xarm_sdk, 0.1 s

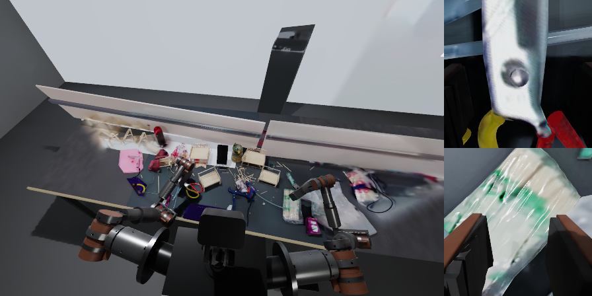R 456 -455 143, 28 -1 -96, 59 -79 18, 27. L 502 294 27, 0 1 -100, 92 -40 0, 47. Camera -130 -2 1259, 63 4 -78, 11 -99 3
right.set_servo_cartesian([455.7, -454.6, 143.3, 169.3, -12.7, 39.4])
right.set_gripper_position(317)
left.set_servo_cartesian([501.6, 294.2, 26.8, -179.8, -0.3, 66.2])
left.set_gripper_position(557)

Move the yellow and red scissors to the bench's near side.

right.set_servo_cartesian([455.7, -454.4, 143.3, 169.3, -12.7, 39.4])
right.set_gripper_position(307)
left.set_servo_cartesian([500.2, 291.9, 24.4, -179.5, 0.3, 66.3])
left.set_gripper_position(554)
